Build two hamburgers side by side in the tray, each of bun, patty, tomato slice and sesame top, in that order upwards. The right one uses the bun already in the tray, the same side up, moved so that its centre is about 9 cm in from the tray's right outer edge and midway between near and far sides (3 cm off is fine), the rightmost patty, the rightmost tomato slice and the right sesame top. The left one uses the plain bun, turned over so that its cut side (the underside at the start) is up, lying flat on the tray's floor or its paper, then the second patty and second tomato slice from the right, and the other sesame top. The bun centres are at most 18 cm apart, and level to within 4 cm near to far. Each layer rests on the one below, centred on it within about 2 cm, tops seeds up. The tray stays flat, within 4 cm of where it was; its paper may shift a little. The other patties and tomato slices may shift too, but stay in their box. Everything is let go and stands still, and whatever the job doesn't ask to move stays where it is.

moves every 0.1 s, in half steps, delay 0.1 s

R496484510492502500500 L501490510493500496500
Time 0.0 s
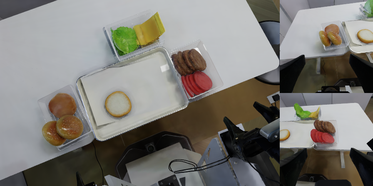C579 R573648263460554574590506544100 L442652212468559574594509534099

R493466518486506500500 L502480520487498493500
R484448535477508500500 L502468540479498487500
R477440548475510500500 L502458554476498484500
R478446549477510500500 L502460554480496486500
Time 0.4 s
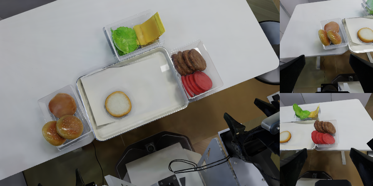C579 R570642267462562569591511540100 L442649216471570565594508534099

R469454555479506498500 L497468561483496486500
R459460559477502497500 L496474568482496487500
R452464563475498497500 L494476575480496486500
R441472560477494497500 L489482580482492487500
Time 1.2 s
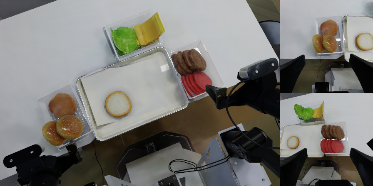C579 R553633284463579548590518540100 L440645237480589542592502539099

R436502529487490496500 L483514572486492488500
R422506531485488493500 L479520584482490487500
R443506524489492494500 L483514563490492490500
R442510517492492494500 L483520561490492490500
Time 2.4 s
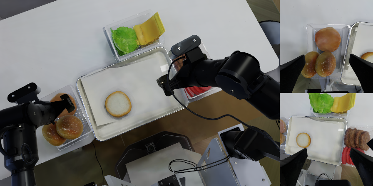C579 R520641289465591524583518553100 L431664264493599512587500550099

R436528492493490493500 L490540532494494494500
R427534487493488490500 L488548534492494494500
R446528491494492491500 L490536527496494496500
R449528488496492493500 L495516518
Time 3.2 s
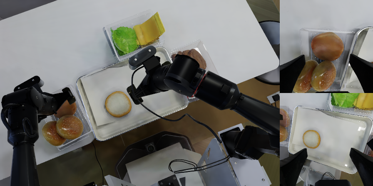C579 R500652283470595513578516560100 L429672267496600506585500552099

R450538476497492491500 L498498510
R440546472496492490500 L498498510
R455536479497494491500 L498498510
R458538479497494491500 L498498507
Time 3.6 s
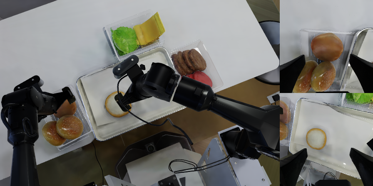C579 R492659278474596508576515564100 L429671268496600507585500553099

R458540477497492491500
R458542477497494491500
R462540475497494491500
R476524487500496494500
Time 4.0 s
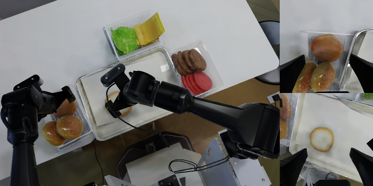C579 R485666274478597505574513566100 L429671269496600507585500553099

R485522493500498494500
R487524496500498494500
R489526497499498493500
R490524498499498493500
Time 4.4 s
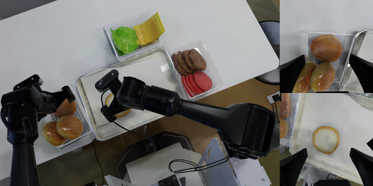C579 R483670272480598504573512567100 L429671269496600507585500553099

R493518498
R493516496500498494500
R493516496
R493516496
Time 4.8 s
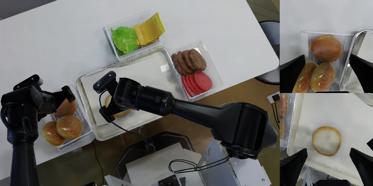C579 R481673272482598503573511567100 L429671269496600507585500553099

R496514499500500494500
R496510501
R497506503
hold
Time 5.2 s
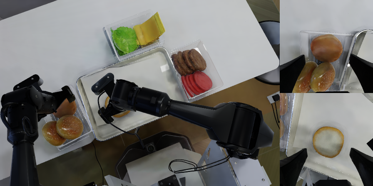C579 R480674271483599503573511567100 L429671269496600507585500553099

hold
hold
hold
hold
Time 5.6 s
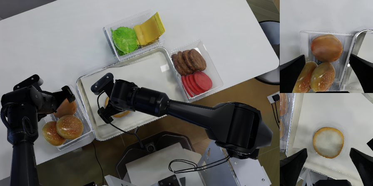C579 R480675271484599503573510567100 L429671269496600507585500553099

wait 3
R500502500500502500500 L500506500499502501500
R499504501500504500500 L499512501496504501500
R497506500500506500500 L499514501496506501500
R496510501499508499500 L500516500497506503500
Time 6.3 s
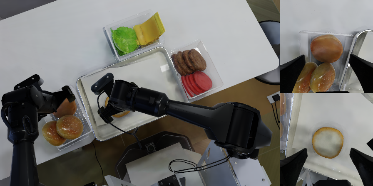C579 R480675271484599504574509566100 L429673269496600506585500553099

R493512501497510500500 L500516503497508503500
R494512503497510500500 L500516500497508503500
R494512503497510500500 L501520496494508503500
R493512501497510500500 L501522496493510504500
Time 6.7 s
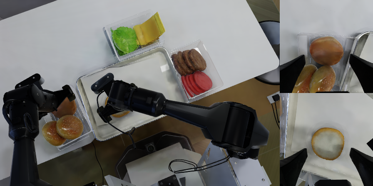C579 R480677272486599503578509562100 L428674270496600507585500553099

R493510501497510500500 L502522493493510504500
R493512501497510500500 L502524493494510503500
R493512501497508500500 L502524493494508503500
R494512500499506499500 L502524493494508503500
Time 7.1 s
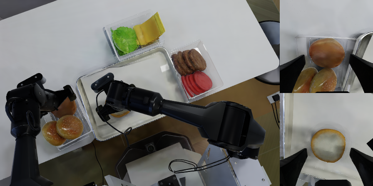C579 R479679272487599503581509558100 L428677271495600506586501551099

R494512500 L503524492494506503500
R496514501 L503524492494506503500
R497512500 L503524492496506501500
R496514501 L503524492496506501500
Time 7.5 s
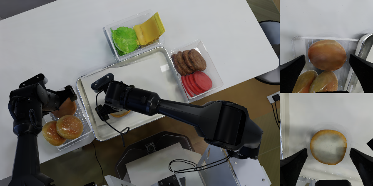C579 R479681272488599502582508557100 L428679271495600505587502550099

R496516501 L503524492496506501500
R496518501 L503522492496506501500
R496520501 L503524492496506501500
R496520501500500500500 L503526492494504500500
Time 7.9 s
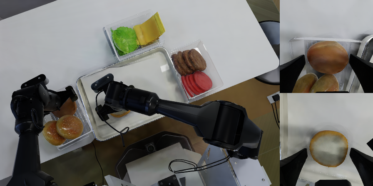C579 R478683272488599503582509557100 L427682271494600505587502550099

R497518500 L504524490494504500500
R499512501 L504520490496504501500
R499508501 L506514489496504501500
R499506501 L504514487496504501500
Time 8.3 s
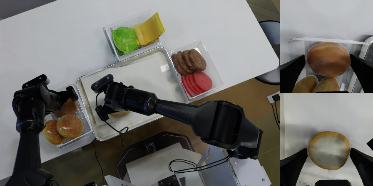C579 R478685272488599502582508557100 L427683271494600505587502550099

R499506501 L504512487494506500500
R500506500 L504512487494506500500
R500506500 L504512487494504500500
L506512489494504500500
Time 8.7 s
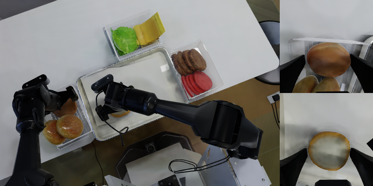C579 R478685272488599502582508557100 L427683271494600505587502550099

L506512489494504500500
L507512487494504500500
L506512489494504500500
L506512489494504500500
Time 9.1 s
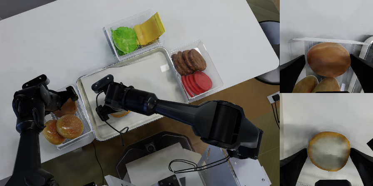C579 R478685272488599503582508557100 L427683271494600505587502550099

L504512487494504500500
L504512487494504500500
L506512489494504500500
L507512487494504500500
L506512489494504500500
L504512487494504500500
L504512487494504500500
L506512489494504500500
L506512489494504500500
L507512487494504500500
L506512489494504500500
L504512487494504500500
L504512487494504500500
L506512489494504500500
R500498500499500499478 L507512487494504500480
R500498500499500499478 L506512489494504500480
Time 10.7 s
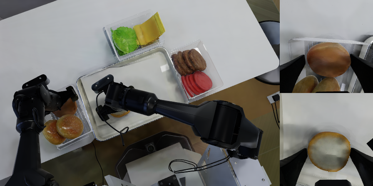C579 R478686272488599503582508557091 L427683271494600505587502550093

R500498500500500500488 L504512487494504500488
R499498501500500500490 L504510487496504501490
R500498500499500499490 L506510489496504501490
R500500500500500500490 L500500500500500500490
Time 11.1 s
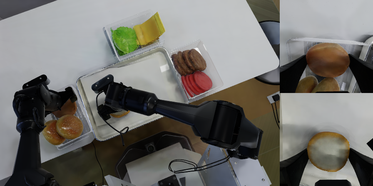C579 R478686272488599503582508557089 L427684271494600505587502550090

L500500500
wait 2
R501478501500500503490 L503494500507502504490
R503456503501500504490 L501486501514502509490
R528452515 L500472503525502515490
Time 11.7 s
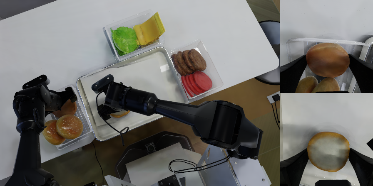C579 R478684272487599503582509557089 L427683271493599508587502550090

R550452529 L499460504529502519490
R553466529500498500490 L499464504525502517490
R562482538499498496490 L497460506522504515490
R570492538 L496456507522504515490
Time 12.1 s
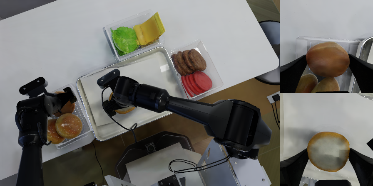C579 R485679276486599504582509557089 L426678273485596522586502551090

R577496542 L497452506524504516490
R578496544499500499490 L500444503518502513490
R573494547499502501490 L501436499511502509490
R571494545 L503432497508502506490
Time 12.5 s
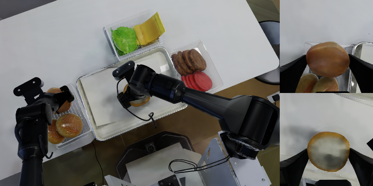C579 R499679283490599503582506557089 L425670274479592533586502550090

R570500547499504504490 L517436495514506506490
R568506545 L531444492522510509490
R559508538500504503490 L537458492522510509490
R536524526 L545472492530512508490
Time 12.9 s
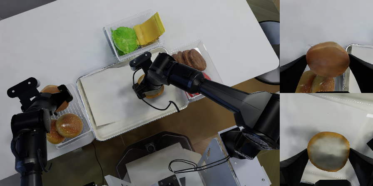C579 R511681291490599503583507555089 L429660274477587543588499548090

R520538514 L551478492537514506490
R506530509 L558480494544518505490
R501516504 L561478494545520504490
R499506504 L562476495545520501490
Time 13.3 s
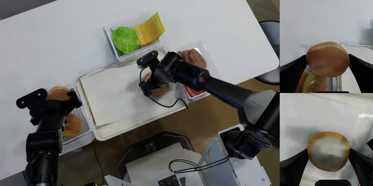C579 R513685292489599504583507555089 L437658273480575562591492540090

R500504503 L565476496545522498490
L565476496547522494490
R499504501 L567476494545524492490
R500504500 L571474493544524488490
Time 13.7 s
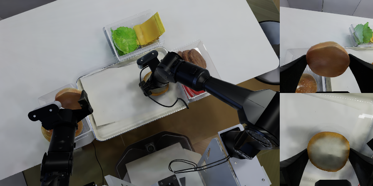C579 R513685292489599504583507555089 L447654273489558581594480527090

L572472491543526487490
L574472490541526485490
L574472490540528481490
L575472489537528478490
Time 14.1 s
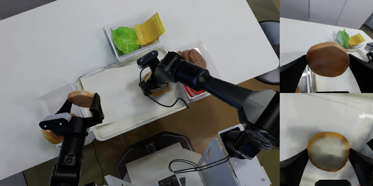C579 R513685292489599503583508555089 L458651272505539592595468508090

L577472487534530475490
L579472484532532475490
L579474484529534472490
L579480484523534472490
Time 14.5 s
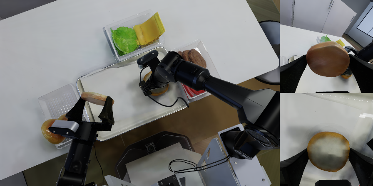C579 R513685292488599503583508554089 L470646271523519595588455487090

L574484484519532473490
L555490485513526479490
L546494487510522482490
L541496488506520483490
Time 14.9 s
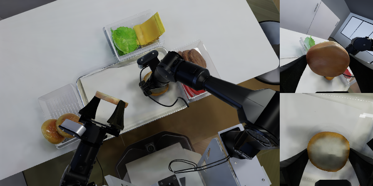C579 R513685292488599503583508554089 L479643270538506592579446471090

L538498488505520485490
L533498488504516487490
L529500486504514490490
L526500489503514492490
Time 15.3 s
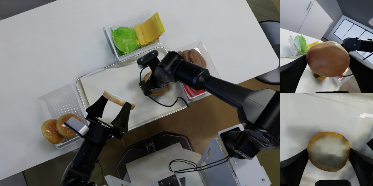C579 R513685292489599503584508554089 L484641269546499589571441463090

L523500489503512492490
L526500489502514490490
L523500489502512493490
L516502490501508496490
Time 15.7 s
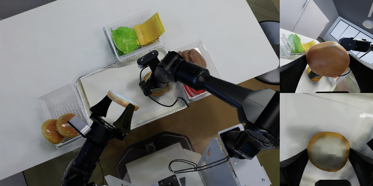C579 R513685292489599503584508554089 L486641269550496587566438459090

L511504492
L509504492
L507506493
L507506493
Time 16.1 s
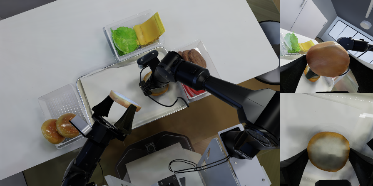C579 R513685292489599503584508554089 L487640269551495586565437458090

L506506492
L504504493
L504504493
L504504493
L504504493
L503504494
L503504494
L503504494
L503504494
L503504494
L503504494
L500504494
L501502496
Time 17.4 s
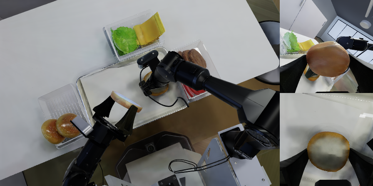C579 R513685292489599503584508554089 L488641268552495585565437457090

hold
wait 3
R500500500501500501514
R500500500501500501512
R499500501500500500508
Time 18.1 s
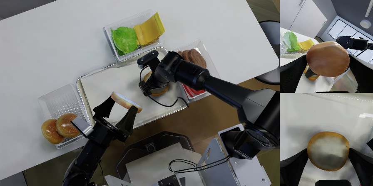C579 R513686292488599503584508554099 L488641268552495585565437457090

hold
hold
hold
R499472501
R499450501
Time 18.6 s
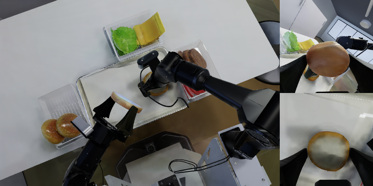C579 R513685293488599503583508554099 L488641268552495585565437457090

R497420491496508507500
R496400484493516515500
R491402476487524524500
R486416471483528528500
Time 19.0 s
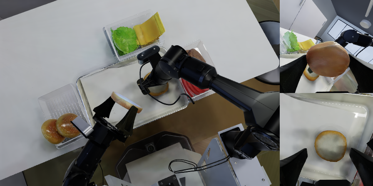C579 R512673292482598501586515549099 L488641268552495585565437457090

R484426466480530531500
R482428464478530532500
R482428464477530531500
R485432462475528529500
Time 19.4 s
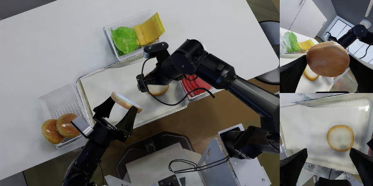C579 R508662287465594495588535532099 L488641268552495585565437457090

R487434460473528529500
R485432459473526529500
R484430457471526531500
R484428457470524529500
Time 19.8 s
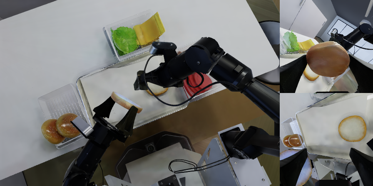C579 R505652282449586488585552512099 L488641268552495585565437457090

R485428459468522531500
R484428457467520529500
R484426457466518530500
R484426454464518529500
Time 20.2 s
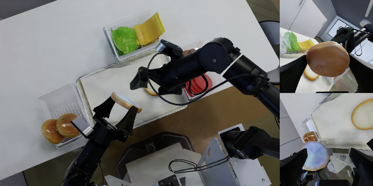C579 R502641277434573483575565491099 L488641268552495585565437457090

R484448463473510521500
R485472470481504512500
R486490477489500505500
R486496477490498504500
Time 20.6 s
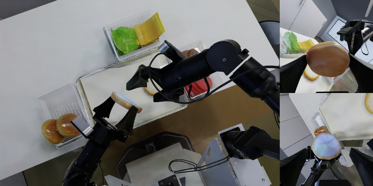C579 R499635274427565479568570480099 L488641268552495585565437457090

R485500479491498503500
R483502480490498501500
R488504484492498500500
R490502490494500500500
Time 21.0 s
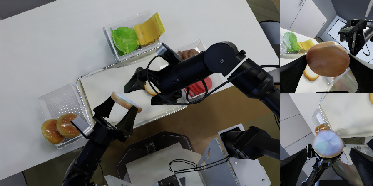C579 R498635271427564476568570478099 L488641268552495585565437457090

R494500491
R496498493
R494498494
R494498494
R496498496
R496498496
R496498496
R494498494
R496498496
R496498496
R497498497
R497498497
R497498497
R497498497
R497498497
R497498497
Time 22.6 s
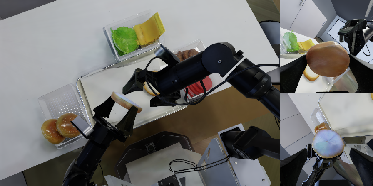C579 R497635271427563475568570477099 L488641268552495585565437457090

hold
hold
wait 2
R500502500503498506500
R497506500507496510500
